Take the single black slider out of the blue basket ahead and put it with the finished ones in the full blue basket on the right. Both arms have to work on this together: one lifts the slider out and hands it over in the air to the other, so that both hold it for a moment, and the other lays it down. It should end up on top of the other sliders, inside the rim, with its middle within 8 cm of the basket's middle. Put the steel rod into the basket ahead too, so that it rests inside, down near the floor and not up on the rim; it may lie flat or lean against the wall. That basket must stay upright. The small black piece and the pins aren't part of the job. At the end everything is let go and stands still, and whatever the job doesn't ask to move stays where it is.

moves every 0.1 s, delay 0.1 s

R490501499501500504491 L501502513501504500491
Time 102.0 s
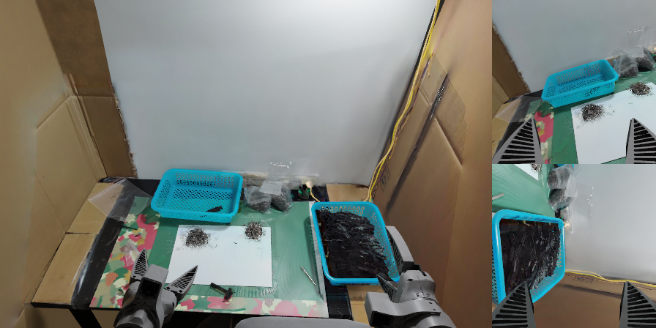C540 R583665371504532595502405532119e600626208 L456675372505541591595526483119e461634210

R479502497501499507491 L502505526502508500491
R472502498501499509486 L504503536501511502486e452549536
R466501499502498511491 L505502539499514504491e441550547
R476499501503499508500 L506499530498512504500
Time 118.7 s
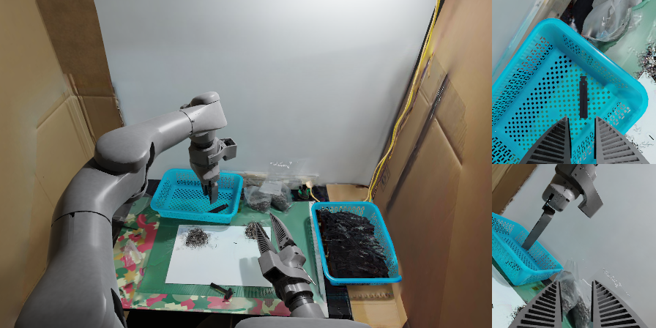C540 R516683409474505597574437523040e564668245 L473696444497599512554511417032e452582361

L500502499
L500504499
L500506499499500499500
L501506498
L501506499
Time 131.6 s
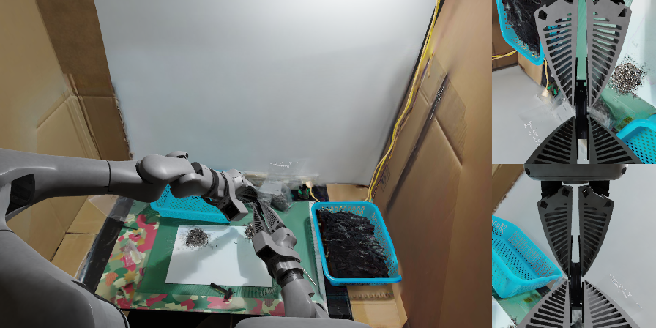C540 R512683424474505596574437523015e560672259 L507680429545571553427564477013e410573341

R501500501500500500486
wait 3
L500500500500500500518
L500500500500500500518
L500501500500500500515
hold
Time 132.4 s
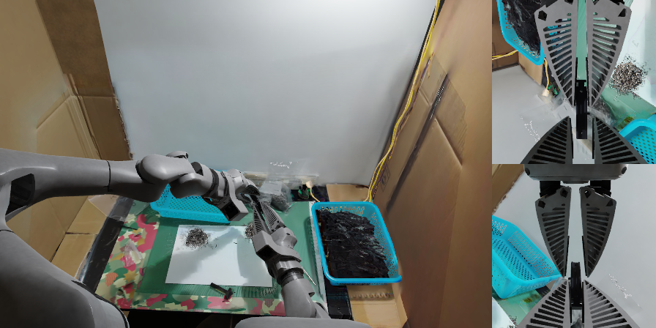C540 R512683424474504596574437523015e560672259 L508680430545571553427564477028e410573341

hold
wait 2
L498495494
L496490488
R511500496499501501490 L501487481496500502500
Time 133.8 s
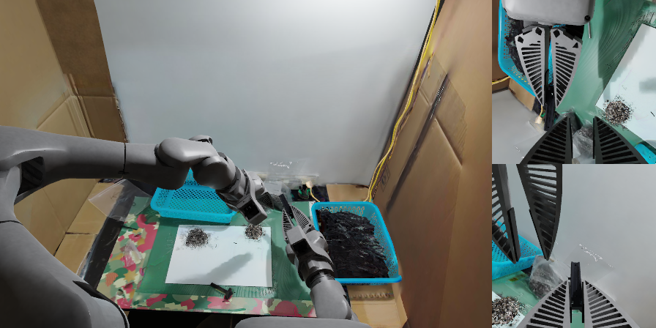C540 R536681416483517597587457523015e558668247 L517678410538585537421550466028e416566344

R533499490492506509490 L516511485492499503500
R531498490492506508490 L515509487493500503500
R531499490492506508490 L515510487493500503500
R534500490491506509490 L517512487492499503500
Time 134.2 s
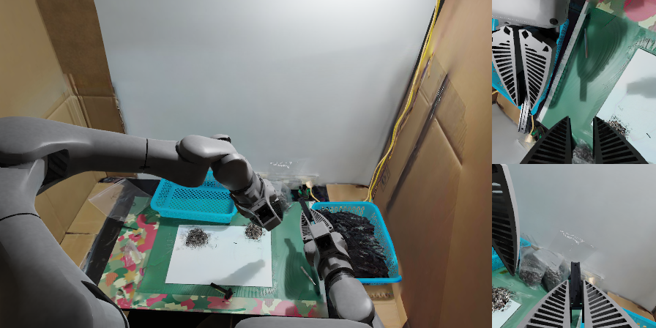C540 R547680413488525596593468520015e556667245 L522681405534589530419544461028e423566348

R531500491492506508490 L516512488493499503500
R531501491492506508490 L515513488493500504500
R534504491492506509490 L516514487492500504500
R531502493493506508490 L516513488493500503500e520510512
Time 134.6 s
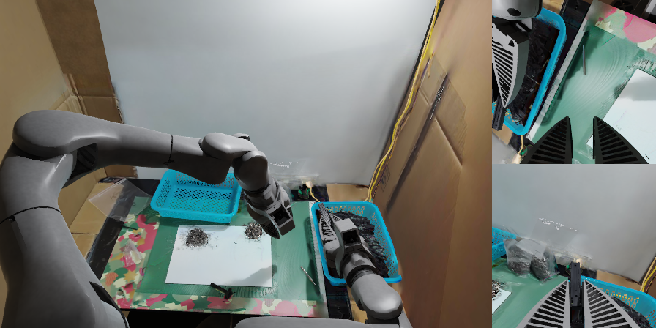C540 R560681408492535593597482515015e552666247 L528686400529593521417536457028e432567353

R529505493493505508490 L516514487493500503496e520512511
R530509493492506509490 L515518486492500503500
R527510495493506508490 L514516488493500503500
R520514497495504506490e505504510 L514516489492500503500
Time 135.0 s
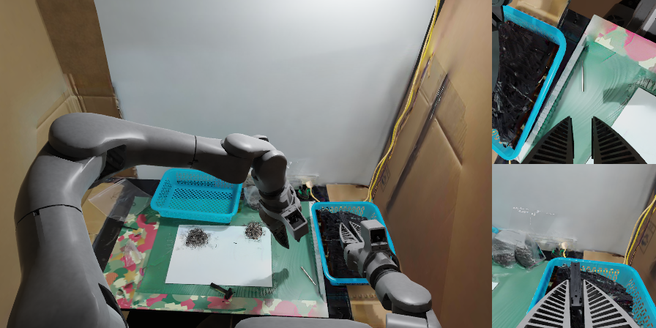C540 R574686404495545589600496507015e551668252 L535692395524596511416526453025e442571357

R515517497497502504490e507503502 L514516489492500503500
R514519497497502501490 L513515490494500502500
R509514497 L510510492496500501500
R504511498 L508509494496500502500
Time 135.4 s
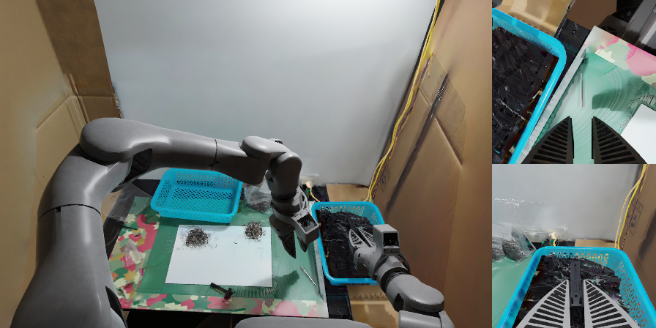C540 R579691403496548588600500505015e552669254 L538697392521598504415520452025e450575360

R501510498 L507509494495500502500
R500509498 L507508494496500501500
R501508499e507501496 L506506495497500501500
R502507499e509501496 L505505495497500501500
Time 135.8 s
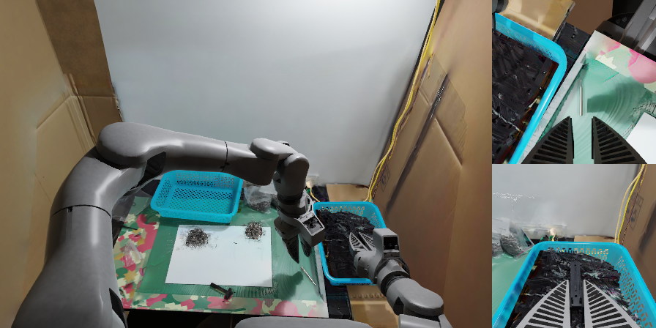C540 R579695403495548588600501505015e552668253 L541701390518598499414515451025e455578361

R503506498 L504504496
R502505498 L504504497498500500500
R501505498 L504504497497500500500e511497500
R501505499 L504504496e512496500
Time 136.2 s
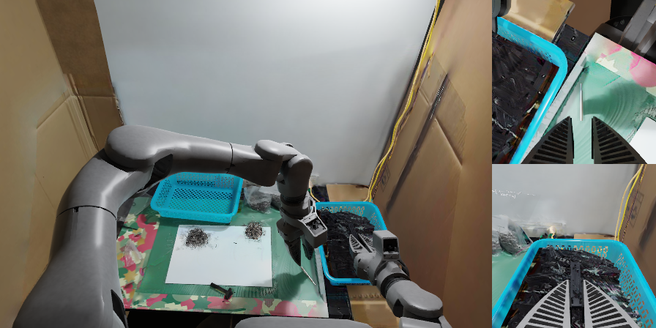C540 R579696403496548588600500505015e554668252 L542703389517598496414513450025e457579361

R501504499 L503500500499500501500
R501502499e506501498 L502499500
R501502499e506501498
R502503498
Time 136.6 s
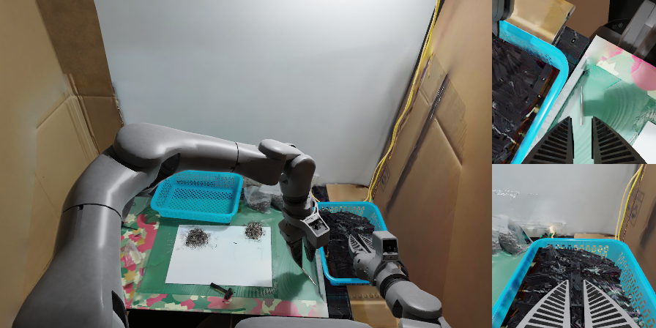C540 R579697403495548588600501505015e554669251 L543704389516599495414512450025e461578361

R501503498
R501502498
R501502498
R501502498
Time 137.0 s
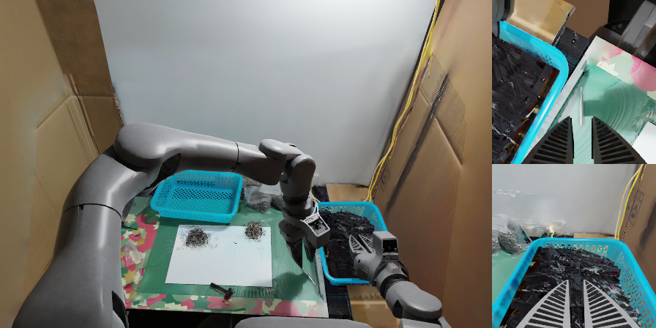C540 R579697403496548588600500505015e555669251 L543704388516599495414512450025e461578361

R501502498
R501502498
hold
hold
hold
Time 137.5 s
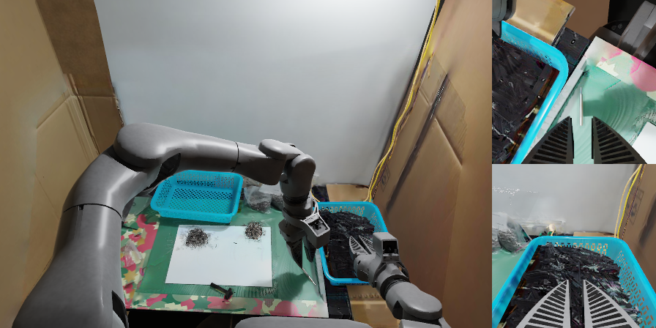C540 R580698403496548588600500505015e555668251 L543704388516599494414511450025e461578361

hold
R500499500500500501518 L500502500
R500499500500500501518 L501504500
R499499500500500501516 L501506500501499499500
L500505500
L498506500
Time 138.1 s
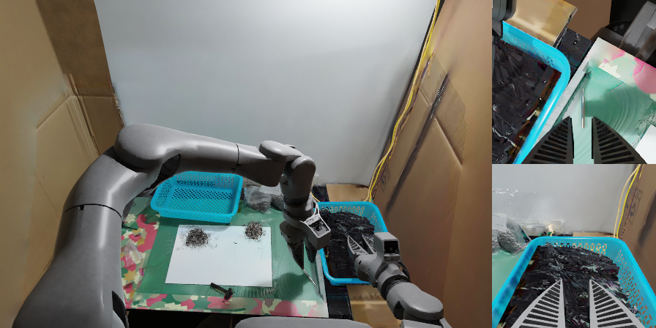C540 R580697403496548588600501504031e555668251 L544704388517598495414513450025e461579361

L498506501
L499507501
Re506501499 L499506502e505499500
R499498501e507502500 L499506502e505499500
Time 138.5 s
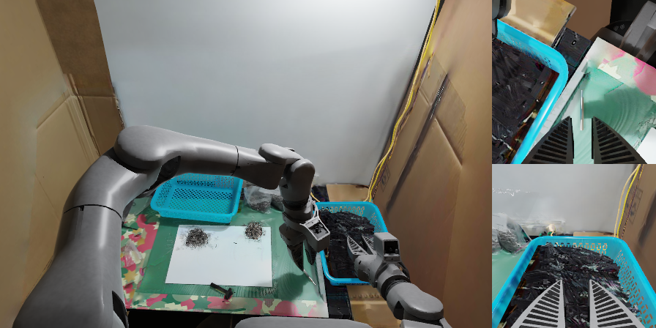C540 R579697403495548588600502505031e555669251 L543707387517598495415512449025e461579361

R502497500 L501503502
R501496500 L501505501
R500497501 L500505500
R500496501 L499505500
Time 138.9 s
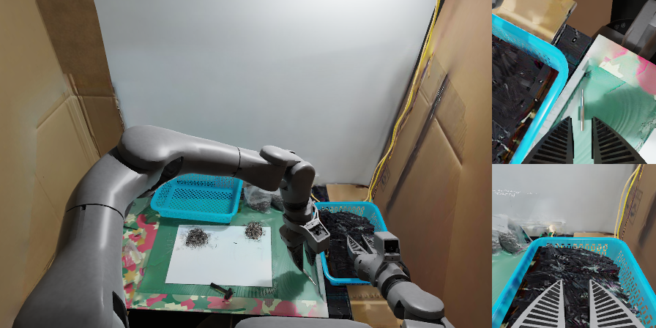C540 R580697402495548587600502504031e557669251 L544708388517598495415513449025e462579361

R500494501 L499506501
R500493501 L500506501
R499494501 L500506501
R499494501 L500506501
